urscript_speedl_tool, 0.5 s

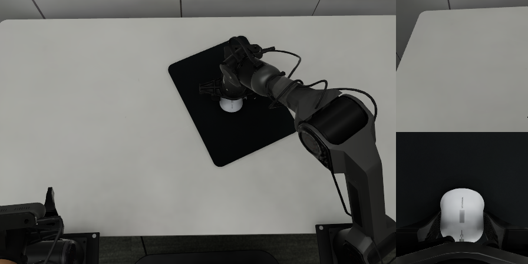R 86 918 402, 0 99 15, -100 1 -5, 59. L -313 672 98, -15 50 85, 99 11 11, 100. Camera 943, 0 95 31, 100 0 0

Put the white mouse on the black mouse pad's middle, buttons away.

speedl(in_tool([0.000, 0.000, -0.001, 0.00, 0.00, 0.00]), a=5) # right
rq_move(120) # right
speedl(in_tool([0.000, 0.000, 0.000, 0.00, 0.00, 0.00]), a=5) # left
rq_move(0) # left
